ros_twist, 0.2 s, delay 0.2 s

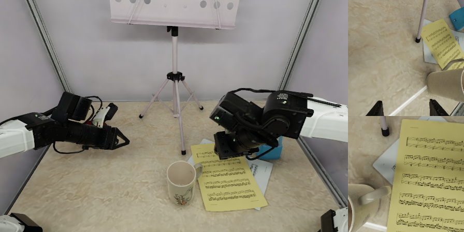R 205 -134 220, 48 17 -86, 24 -97 -6, 42. L 270 186 187, 41 -61 -68, -43 -79 45, 47. Camera -181 6 666, 77 1 -64, 0 -100 -1

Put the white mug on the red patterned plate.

right_twist: {linear: {x: 0.034, y: -0.136, z: 0.019}, angular: {x: -0.01, y: -0.01, z: -0.31}}
right_gripper: {position: 0.042}
left_twist: {linear: {x: -0.051, y: -0.127, z: 0.027}, angular: {x: 0.34, y: -0.13, z: -0.58}}
left_gripper: {position: 0.047}
